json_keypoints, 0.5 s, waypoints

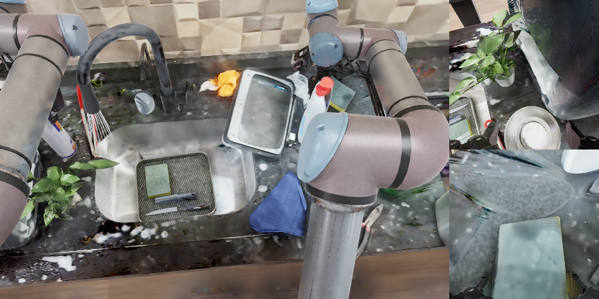R 740 -392 32, -21 -26 -94, -69 72 -4, 87. L 619 410 188, -36 12 -92, 33 94 0, 82. Camera 96 -10 1003, 43 -4 -90, -9 -100 0
{"right": {"points": [765.8, -361.0, 145.2, 777.2, -430.7, 34.3, 703.0, -353.3, 30.0]}, "left": {"points": [661.8, 394.9, 299.0, 635.4, 457.8, 187.8, 601.6, 361.4, 188.2]}}

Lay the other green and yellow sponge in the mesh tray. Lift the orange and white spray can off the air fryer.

{"right": {"points": [766.4, -361.2, 145.2, 777.5, -431.1, 34.3, 703.1, -353.4, 30.2]}, "left": {"points": [661.4, 395.2, 297.7, 635.0, 458.1, 186.6, 601.5, 361.6, 186.8]}}
